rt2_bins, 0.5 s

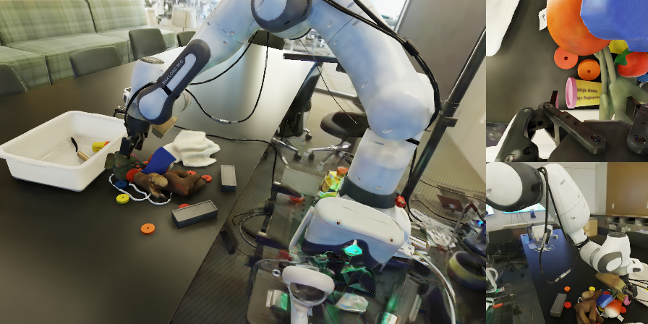R 721 -82 54, 23 4 -97, -13 99 1, 82. Camera 182 641 604, 17 -83 -52, -95 -28 14

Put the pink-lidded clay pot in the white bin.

0 129 128 122 128 129 128 5
